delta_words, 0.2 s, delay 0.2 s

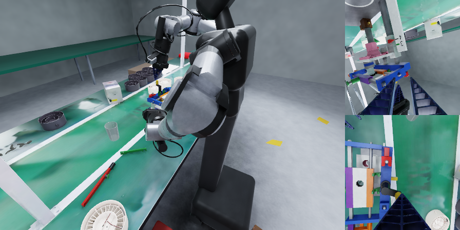R -103 336 890, -28 96 -9, -84 -20 51, 0. L -106 441 706, -26 27 93, -96 -20 -21, 28. Camera 644, 0 56 83, 100 0 0

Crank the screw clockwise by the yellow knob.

R left 2 down 8 near 2 tipaway 1 tipright 1 L right 13 down 11 near 9 tipnear 1 cw 1 tipright 1 close 1
